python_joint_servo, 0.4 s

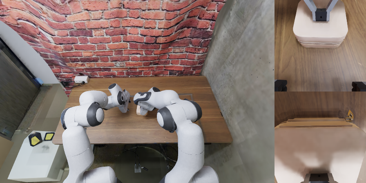R joints 8 37 12 -112 37 153 129, 593 -26 61, 4 41 -91, -99 17 3, 0. L joints 14 40 -26 -108 -11 144 146, 611 88 68, -6 -38 -92, -99 16 0, 76. Camera -73 -9 1140, 62 1 -79, -2 -100 -3
right.servo_j([0.136, 0.642, 0.202, -1.957, 0.647, 2.671, 2.244])
right.gripper.move(0.000)
left.servo_j([0.240, 0.706, -0.453, -1.891, -0.197, 2.521, 2.556])
left.gripper.move(0.076)

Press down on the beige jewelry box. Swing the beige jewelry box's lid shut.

right.servo_j([0.137, 0.650, 0.204, -1.951, 0.647, 2.674, 2.242])
left.servo_j([0.246, 0.675, -0.457, -1.923, -0.197, 2.527, 2.559])
left.gripper.move(0.078)
